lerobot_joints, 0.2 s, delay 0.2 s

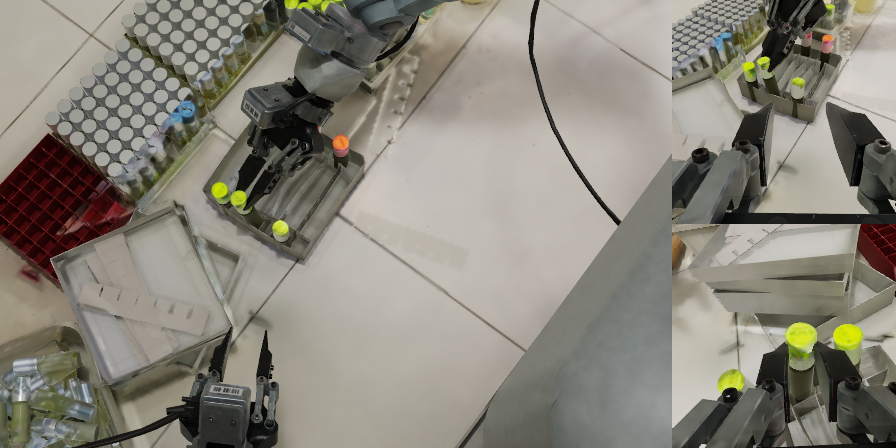R joints -20 61 -67 53 53 15 -40, 406 15 90, 2 84 -54, 97 -16 -21, 17. L joints 76 -25 17 -98 -30 -21 12, 282 145 190, 46 -76 -46, -85 -52 0, 34. Camera 131 192 1108, 16 -21 -96, -79 -62 0
{"right_j1.pos": -19.7, "right_j2.pos": 61.4, "right_j3.pos": -66.6, "right_j4.pos": 53.2, "right_j5.pos": 52.8, "right_j6.pos": 15.2, "right_j7.pos": -39.7, "right_grip.pos": 17, "left_j1.pos": 75.6, "left_j2.pos": -24.6, "left_j3.pos": 17.4, "left_j4.pos": -98.3, "left_j5.pos": -30.2, "left_j6.pos": -21.3, "left_j7.pos": 12.4, "left_grip.pos": 33}

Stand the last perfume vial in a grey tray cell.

{"right_j1.pos": -21.7, "right_j2.pos": 60.1, "right_j3.pos": -67.3, "right_j4.pos": 55.3, "right_j5.pos": 48.5, "right_j6.pos": 20.6, "right_j7.pos": -33.3, "right_grip.pos": 0, "left_j1.pos": 75.6, "left_j2.pos": -24.6, "left_j3.pos": 17.4, "left_j4.pos": -98.3, "left_j5.pos": -30.2, "left_j6.pos": -21.3, "left_j7.pos": 12.4, "left_grip.pos": 33}
